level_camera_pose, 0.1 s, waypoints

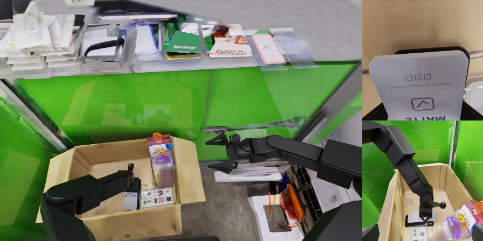R 124 661 306, -98 21 -1, -1 4 100, 89. L -233 1091 292, 0 100 -9, 100 0 -1, 69. Camera 1140, 3 83 56, 100 -3 0
R531665326402521499499504600089 L442773323500600491600500499069

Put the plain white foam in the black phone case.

R530663327402521499499501600091 L442776321500599489600499499064
